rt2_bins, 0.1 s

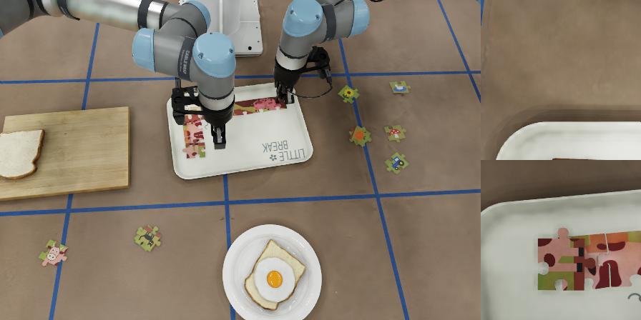R 434 -25 56, 0 0 -100, -100 -3 0, 54. L 303 163 17, 0 0 -100, 99 11 0, 0. Camera 852 -40 828, -41 8 -91, 8 100 5

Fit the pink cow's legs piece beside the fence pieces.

0 128 128 128 128 128 128 95 128 128 128 128 128 128 255
